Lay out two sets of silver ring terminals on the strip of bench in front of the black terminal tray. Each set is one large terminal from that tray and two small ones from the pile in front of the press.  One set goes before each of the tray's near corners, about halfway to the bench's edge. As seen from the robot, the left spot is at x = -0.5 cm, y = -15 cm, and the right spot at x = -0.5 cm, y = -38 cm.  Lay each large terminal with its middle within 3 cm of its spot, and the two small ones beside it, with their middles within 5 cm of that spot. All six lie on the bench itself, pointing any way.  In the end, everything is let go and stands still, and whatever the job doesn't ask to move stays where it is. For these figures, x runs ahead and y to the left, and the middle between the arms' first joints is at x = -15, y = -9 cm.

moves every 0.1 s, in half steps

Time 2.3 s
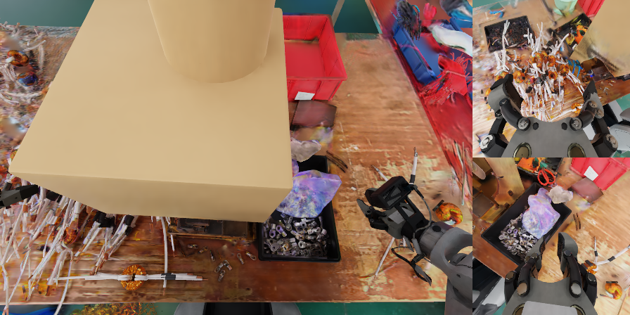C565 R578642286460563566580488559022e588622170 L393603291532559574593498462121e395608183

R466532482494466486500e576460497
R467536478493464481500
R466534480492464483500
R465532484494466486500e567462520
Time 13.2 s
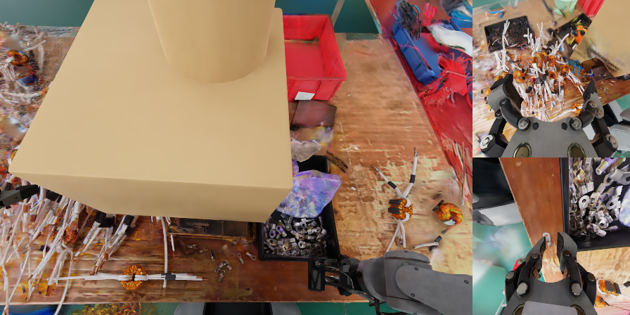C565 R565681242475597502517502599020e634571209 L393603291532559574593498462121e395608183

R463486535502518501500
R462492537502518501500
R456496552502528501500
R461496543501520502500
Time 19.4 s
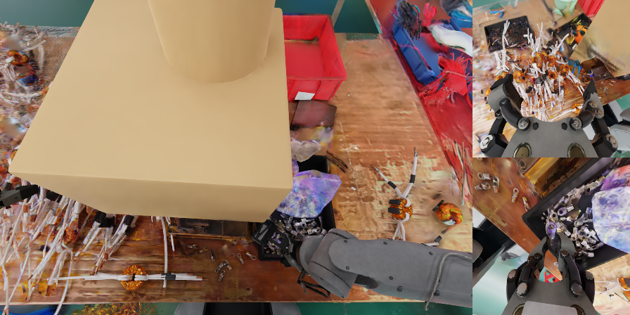C565 R533677259478596515559501581011e619590235 L393603291532559574593498462121e395608183

R467498442498474499490
R467498442498476499490
R468510445499474502490e485524500
R467524441499470502490e482532499
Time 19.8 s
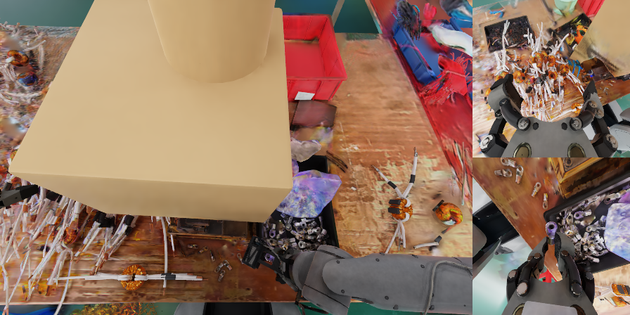C565 R527678249476596512543500590011e616593236 L393603291532559574593498462121e395608183

R475522449496478499490
R479534458496480499490
R478546462500476500490
R487538467498482499490
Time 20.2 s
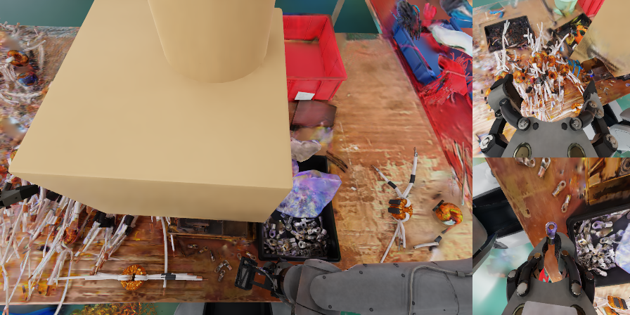C565 R523685241475597507529501596011e612598237 L393603291532559574593498462121e395608183

R489534474498486499490
R489538480500488500490
R492538479498490499490
R494524486498494499490
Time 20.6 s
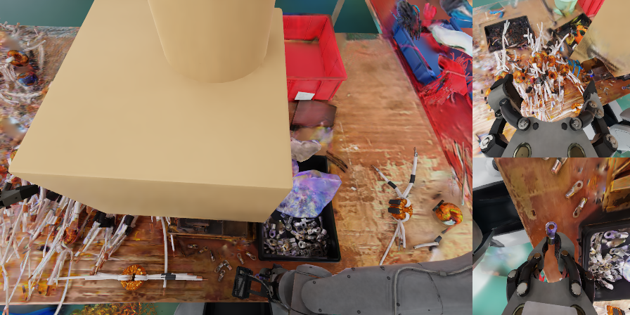C565 R521691238474597505522501598011e609601238 L393603291532559574593498462121e395608183

R496520491
R498520493500496500490
R500520494
R498516493e496514491
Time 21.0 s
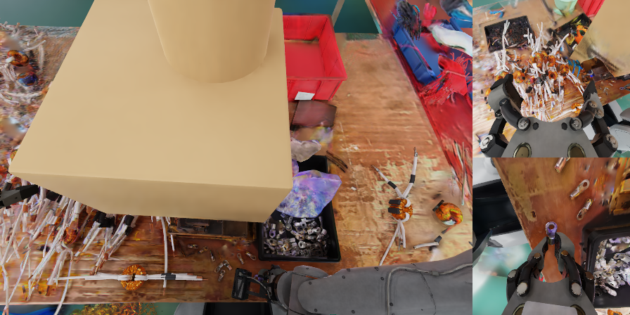C565 R521695237474597505520501598011e608602238 L393603291532559574593498462121e395608183

R498514493e497512489
R499514496
R499514498
R498514499
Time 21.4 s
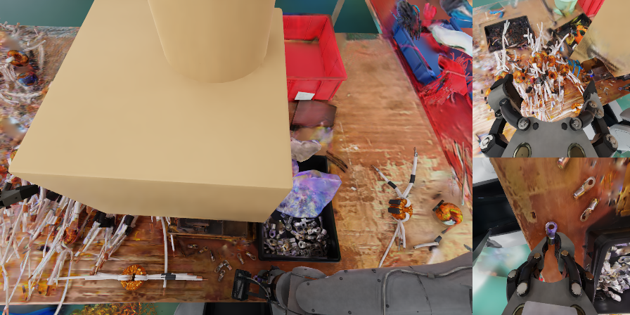C565 R521697236474597504520501598011e608604236 L393603291532559574593498462121e395608183

R499510498
R501504498500498500514
R499502498500498500510
R499502498498498499506
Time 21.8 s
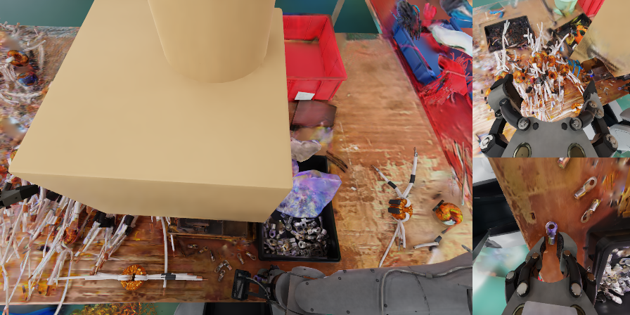C565 R521698236474597504519501598020e607604236 L393603291532559574593498462121e395608183

hold
hold
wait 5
R498478499500498500500
R494458500502496501500
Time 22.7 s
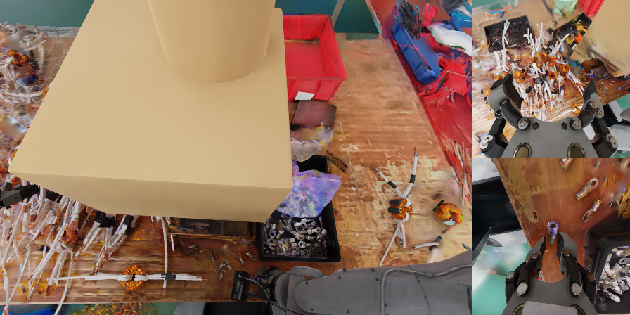C565 R520696236475597503518501598020e607604238 L393603291532559574593498462121e395608183

R477456502502484499500
R465464505503474497500
R452472509505468497500
R450482508507468498500
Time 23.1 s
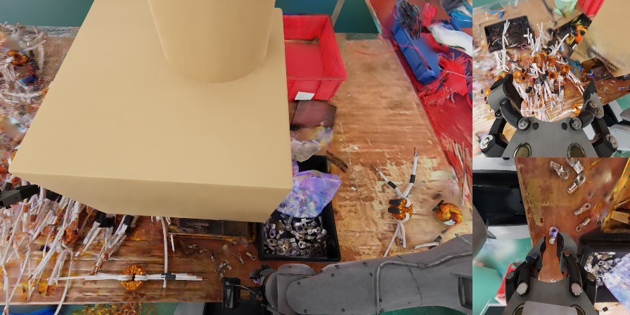C565 R514690237477597501499499600020e602603243 L393603291532559574593498462121e395608183

R456490516506466495500
R463492520506466495500
R470492531506468495506e464500523
R476494533506468495506e469498520
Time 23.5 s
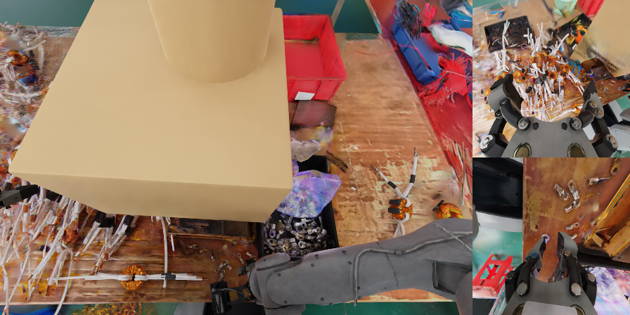C565 R508688241481598498474497597023e594603250 L393603291532559574593498462121e395608183

R482496534505474497500
R487498532505478497500
R493498525502486499500
R495498517502488499500
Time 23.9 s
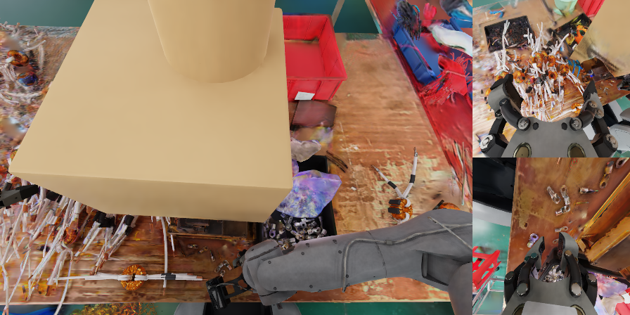C565 R506688246483599498461495592025e590601253 L393603291532559574593498462121e395608183

R497500516502490499500
R496500513501490498500
R497500512501492498500
R497498512502492499500
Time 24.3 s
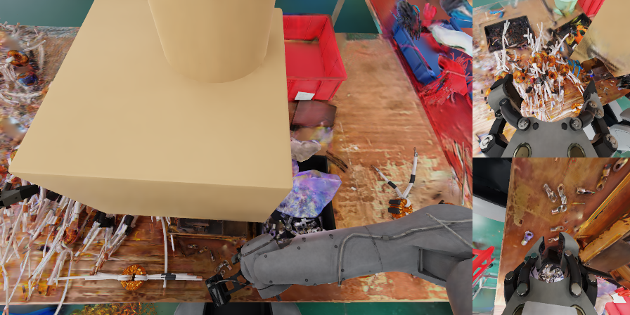C565 R505688249485599498454495589025e588600255 L393603291532559574593498462121e395608183

R497500512502492501500
R497500512500492500500
R500500508
hold
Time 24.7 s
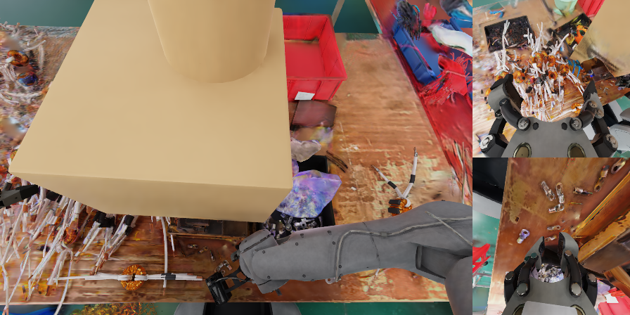C565 R505688251485599498451494587025e587599256 L393603291532559574593498462121e395608183

hold
hold
R501520498
R502540499500498500500
R505548497
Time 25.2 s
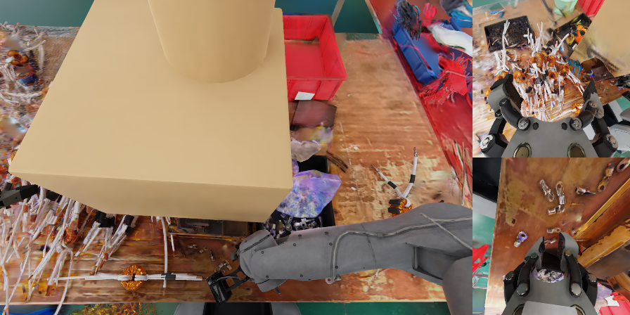C565 R505692251485599498450494586025e587600255 L393603291532559574593498462121e395608183

R503546497
R501534496
R501526496
R499514498500498500474
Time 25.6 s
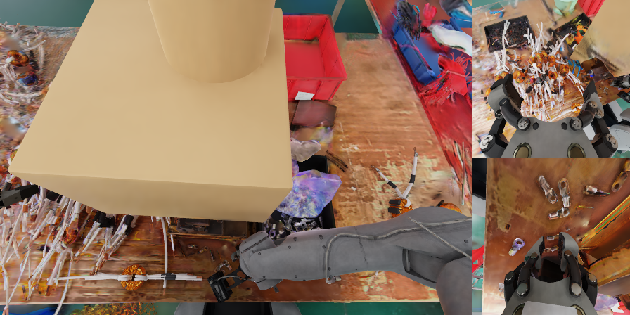C565 R505698251485599498450494586020e585602254 L393603291532559574593498462121e395608183

R501506498500498500474
R501502498500498500486
R501502498500500500489
R501502498500500500489
R501500498500500500489
R502480499
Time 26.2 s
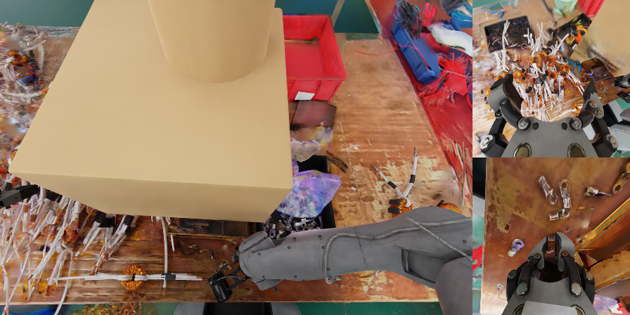C565 R505698251485599497449494586012e585602254 L393603291532559574593498462121e395608183

R503460497
R500444500e519490499
R499438504e520490497
R498462501
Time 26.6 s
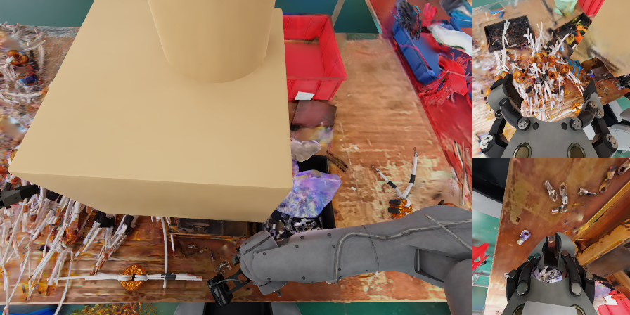C565 R505689250485599497449495586012e588601254 L393603291532559574593498462121e395608183

R499486502
R501498504
R501498504
R501498502
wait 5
R515484490500504500490
R531468480499506498490
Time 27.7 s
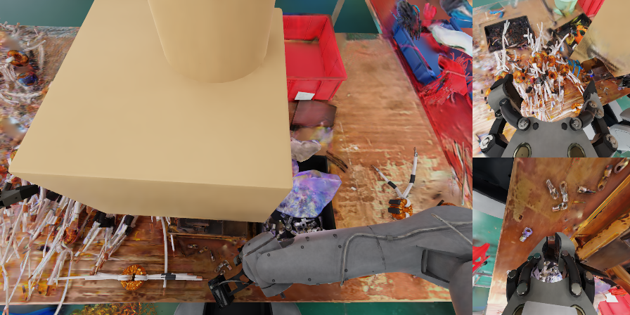C565 R507686249485599498450495587012e591599254 L393603291532559574593498462121e395608183

R545464474498508499490
R553464474500510500490
R558468473498510499490
R562484474498508499490
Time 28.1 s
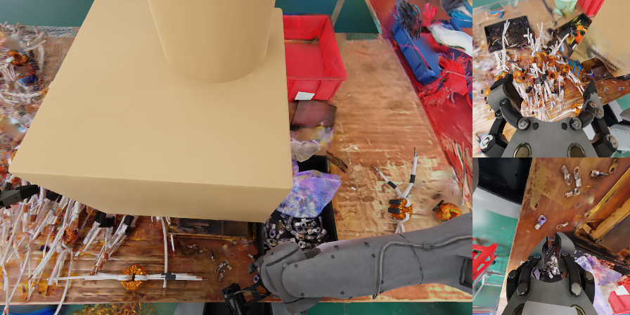C565 R517679244485599498456495589012e601596250 L393603291532559574593498462121e395608183

R571498477498510499490
R576504476497512497490
R551504483499508498490
R548508487498506499490
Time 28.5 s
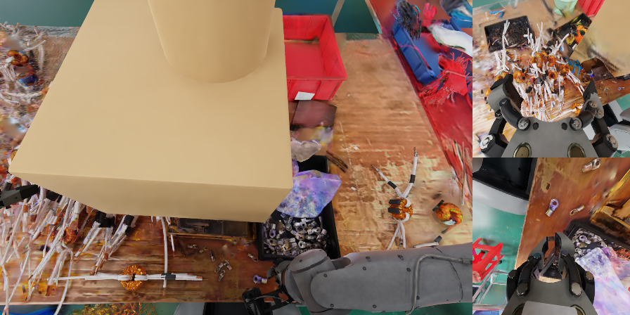C565 R529679240485599498461496592012e612592242 L393603291532559574593498462121e395608183

R561514482498508499490
R577518479497510497490e559480434
R553512484496508499490e540488449
R551510483498508499490
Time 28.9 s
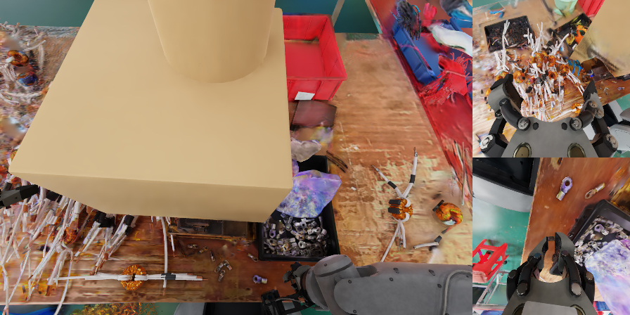C565 R540681238485599498466497594012e621588232 L393603291532559574593498462121e395608183

R561512482498508499490
R576516476497510497490
R553512484499508498490
R551512482496508499490
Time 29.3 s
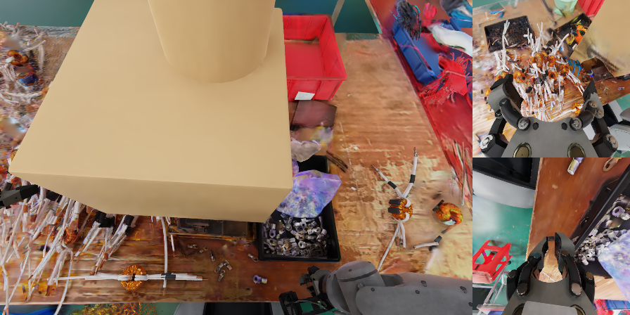C565 R551684235485599498471498596012e628583223 L393603291532559574593498462121e395608183

R560514480496508499490
R578516477497510497490
R555512483499508498490
R555512483499508498490
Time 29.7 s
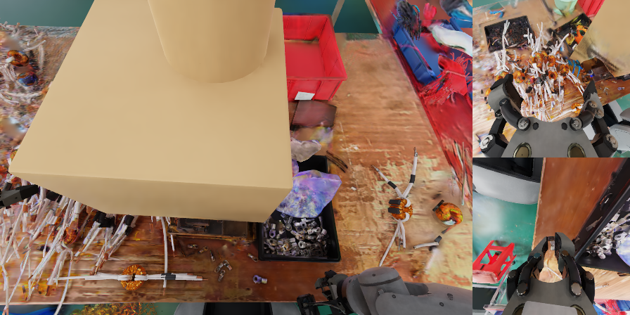C565 R562686232486599497475499597012e631578215 L393603291532559574593498462121e395608183

R562514480498508499490
R573516479497510497490
R566520482497510497490
R555522483497508497490
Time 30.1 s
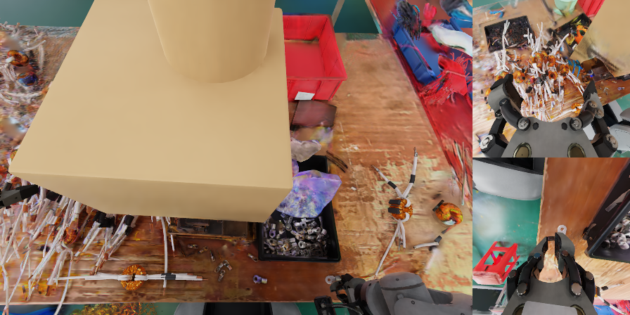C565 R574689229486599497481500598012e634572206 L393603291532559574593498462121e395608183

R546520484497506497490
R528512489
R519516491
R513522491500502500490
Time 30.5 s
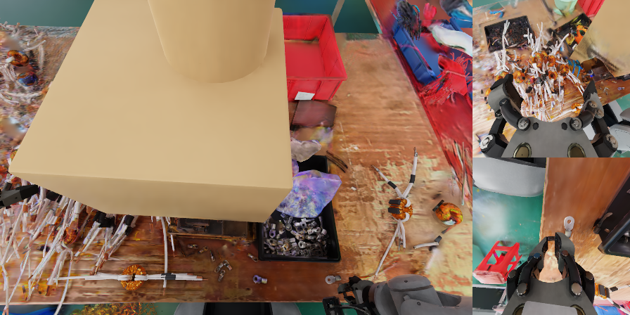C565 R580692228486599497483501599012e634571204 L393603291532559574593498462121e395608183

R512522493
R506518493
R506516495
R504514495
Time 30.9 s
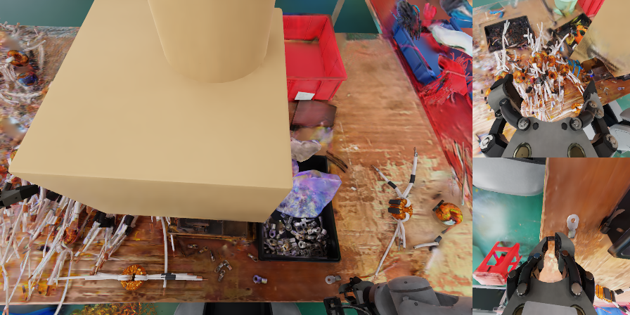C565 R581695227487599497484501599012e634572205 L393603291532559574593498462121e395608183

R501514496
R499516498
R497514497
R497508495498500499514
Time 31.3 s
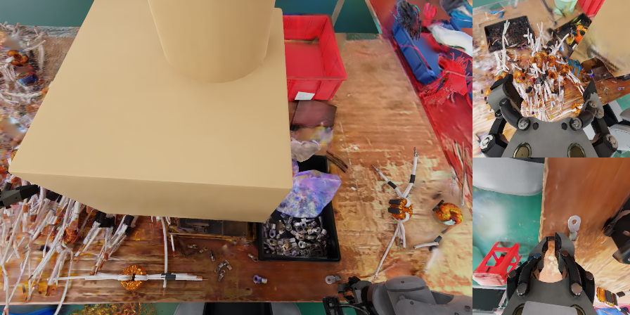C565 R581697227487599497484501599013e634573207 L393603291532559574593498462121e395608183

R499504496498500501509
R501502496499500502506
hold
hold
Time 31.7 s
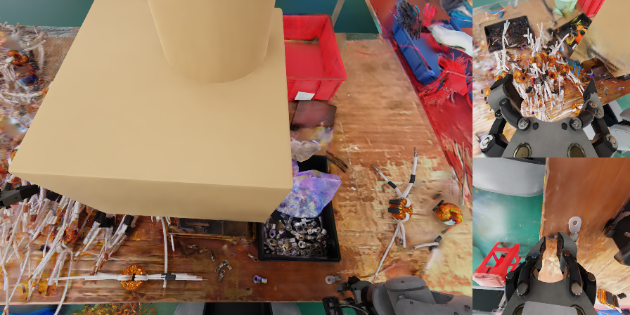C565 R581698227486599497484501599021e634573206 L393603291532559574593498462121e395608183

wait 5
R493478502500502500500
R487456502500504500500
R458460509501512502500
R437474515501518502500
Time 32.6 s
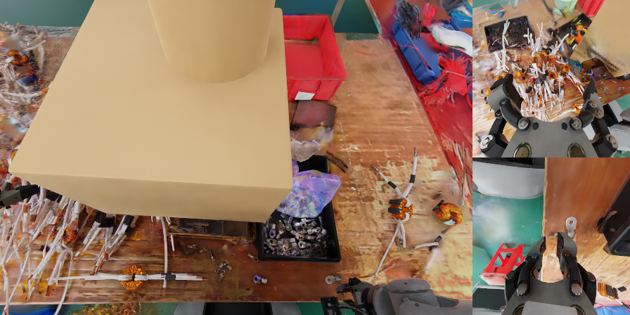C565 R577692227486599497491501600021e634572205 L393603291532559574593498462121e395608183

R430482513501514504500
R426488512503514505500
R424494511501516504500
R416496509500516506500
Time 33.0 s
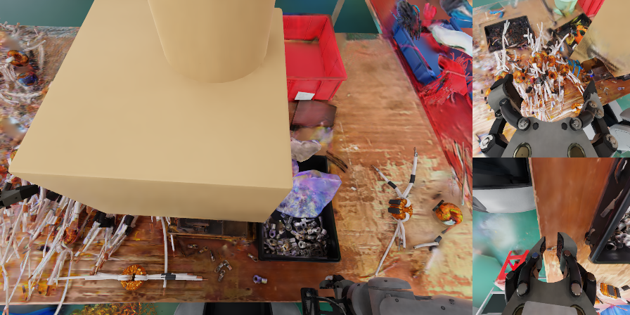C565 R564690229484599501505500600021e632578213 L393603291532559574593498462121e395608183

R444496507501508504500
R445496503499508504500
R435496508499516502500
R418496511501518504500e470558531
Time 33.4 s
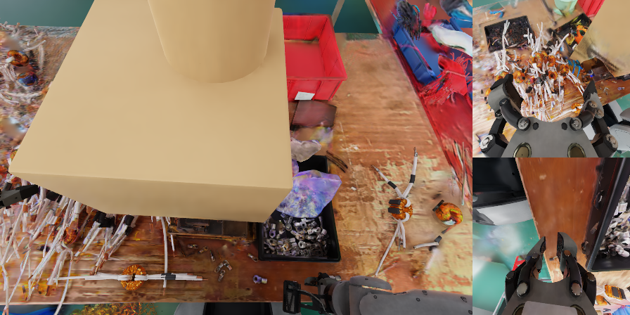C565 R552690231484599503515499599021e628585220 L393603291532559574593498462121e395608183

R441496504501510504500e480542513
R441498502500510506500
R435498508501516504500
R419496514501518504500
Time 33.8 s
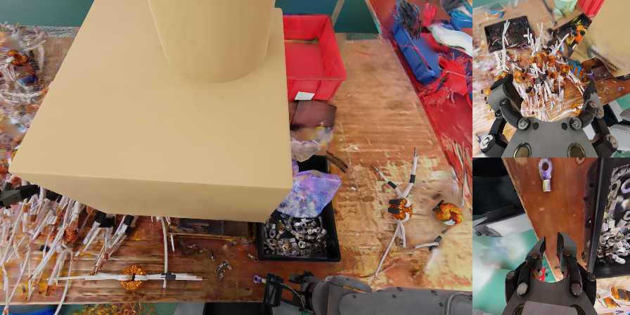C565 R541689233482598506527499596021e622594224 L393603291532559574593498462121e395608183

R446496507499510504500
R445496511501508504500
R436498519501516502500
R419494520500518506500
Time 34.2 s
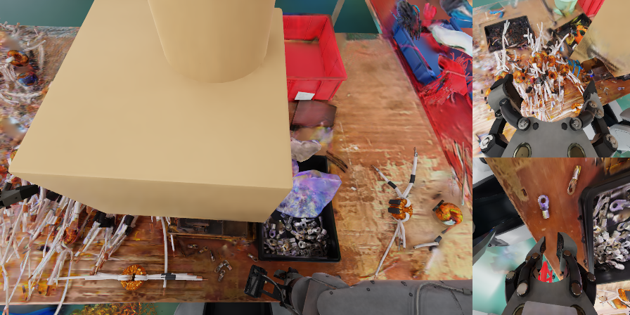C565 R529689236481598508537499593020e615601229 L393603291532559574593498462121e395608183

R445496511501510504500e467536507
R447496512501510504500e463538504
R437498515499516504500
R421494523501520504500
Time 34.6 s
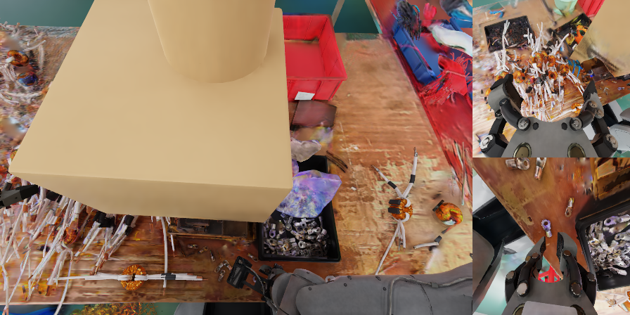C565 R518689239481598511547499588020e606609232 L393603291532559574593498462121e395608183

R446496514501510504500
R447494512501510504500
R443498517499516502500
R435494516501514504500
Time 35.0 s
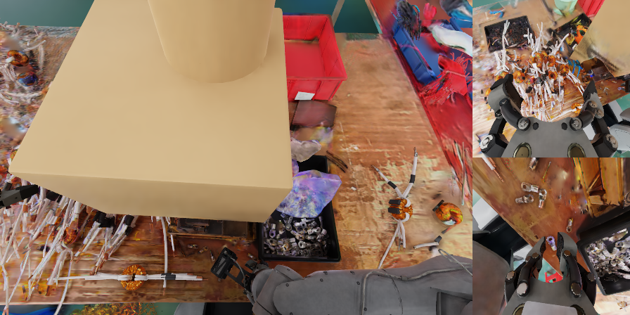C565 R508688243480597513556500583020e597614235 L393603291532559574593498462121e395608183

R444494513501510504500
R455496510499508502500
R464496510499508502500
R469496508501508502500
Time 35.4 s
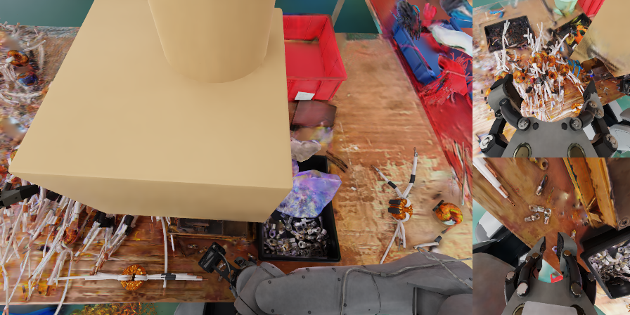C565 R500688245480597515561500579020e590617236 L393603291532559574593498462121e395608183

R480498505
R482498503499502502500
R484498506
R482496503499504502500
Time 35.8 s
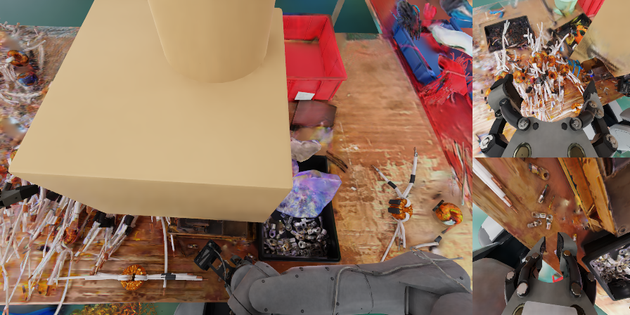C565 R497688246480597516563500578020e587618236 L393603291532559574593498462121e395608183

R482496503
R482498503499504502500
R484498504e486510492
R489498501
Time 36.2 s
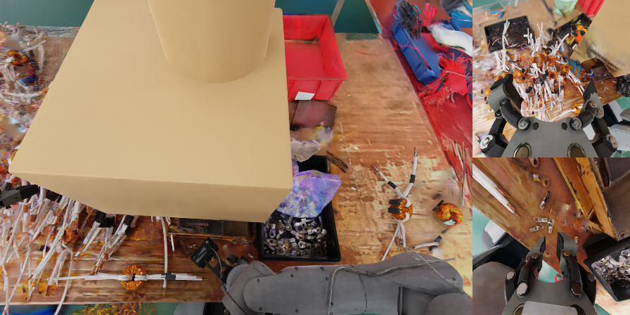C565 R495688246480597516565501576020e585619236 L393603291532559574593498462121e395608183

R492498500
R496498501
R498496501
R498498499
R498498499
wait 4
R498520499500506500500
R499540498500510500500
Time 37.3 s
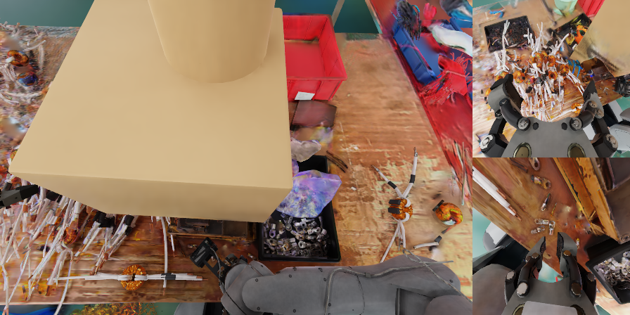C565 R494690247479596517567501575020e584621235 L393603291532559574593498462121e395608183

R501548496499508498500
R501546496
R501534498e494518469
R501526496e497516468
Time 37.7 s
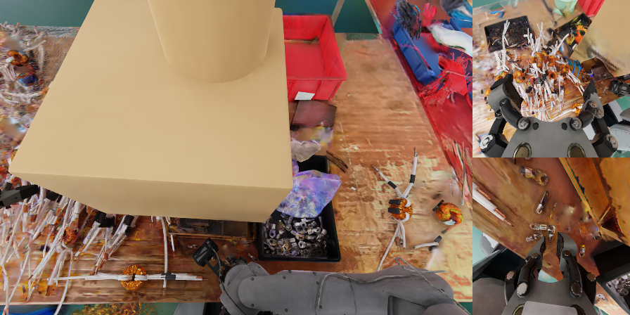C565 R494698246481597517568501573020e583623230 L393603291532559574593498462121e395608183

R499514496498502501480
R501506498500502500480
R502502501500500500491
R500502500500500500493
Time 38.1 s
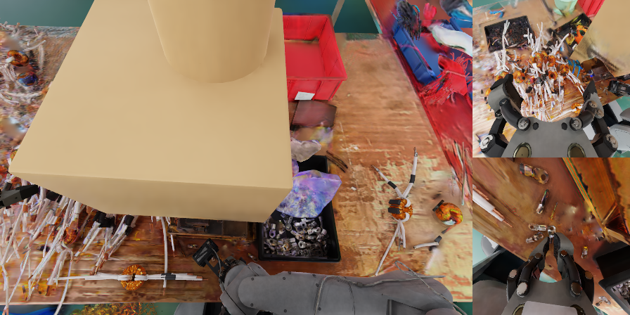C565 R494699246480597517569501573008e582624228 L393603291532559574593498462121e395608183

R500502500500500500493
R502502499500500500493
R502490499
R502476501
R499462502
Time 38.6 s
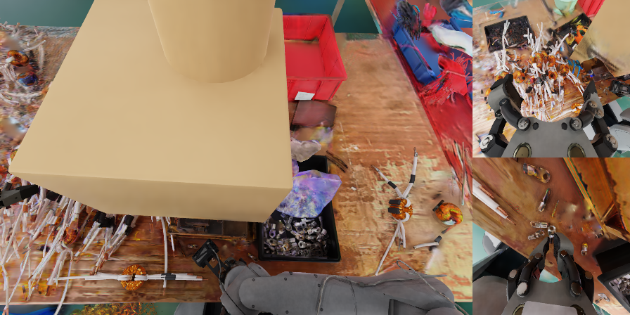C565 R494697245480597516569502573008e583624229 L393603291532559574593498462121e395608183

R499456504
R499458504
R501460504
R501476502e501500498
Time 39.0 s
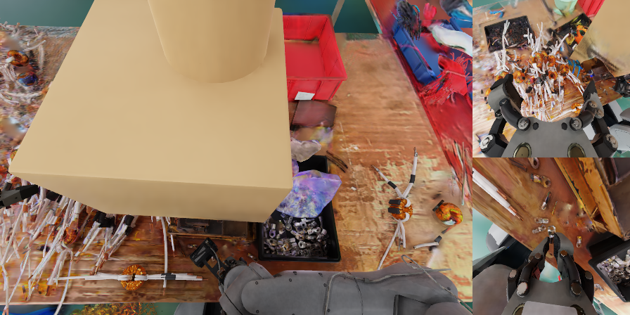C565 R494688246480597517569502573008e584622231 L393603291532559574593498462121e395608183

R499492502e500504494
hold
hold
hold
R522496496500496500493
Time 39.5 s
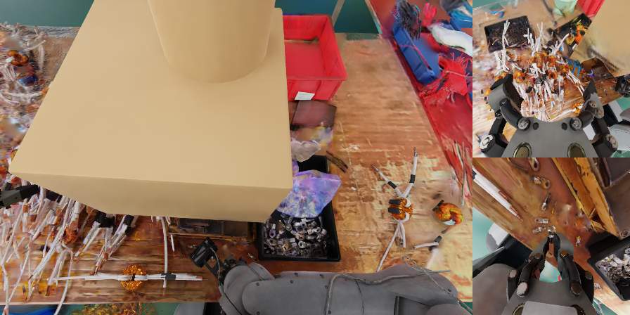C565 R494687246480597517568501573008e585622231 L393603291532559574593498462121e395608183

R545492490500492500493
R565490485501488498493
R573490484501486498493
R568490487500488500493
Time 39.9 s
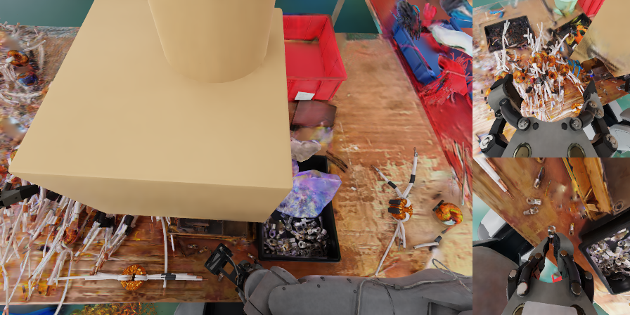C565 R506685243478596515561501579008e597618228 L393603291532559574593498462121e395608183

R568494487500488500493
R573496486501486498493
R580498484501486498493
R551498490501492498493
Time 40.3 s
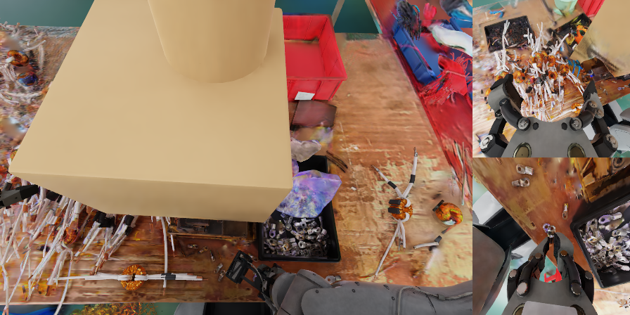C565 R519684240477596513554501584008e610610224 L393603291532559574593498462121e395608183

R551502488499492498493
R559504484500488500493
R578510483501488498493
R553506488499492498493
